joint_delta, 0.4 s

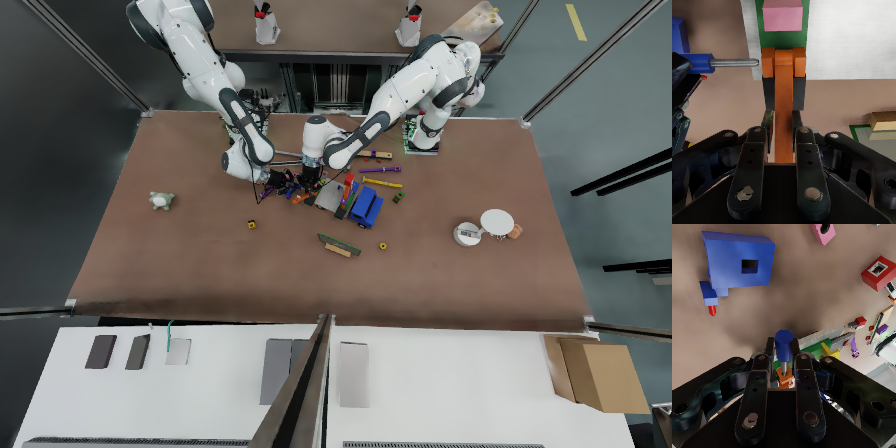R joints 22 10 10 -143 70 143 91, 361 -189 95, -15 61 -78, -81 38 44, 17. L joints -33 39 -30 -94 50 142 113, 423 -111 140, 35 -16 -92, 43 91 0, 16. Camera 877 25 1053, -31 0 -95, -2 100 0

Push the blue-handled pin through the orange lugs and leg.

R501504502506498501504483 L500500500500501500500484
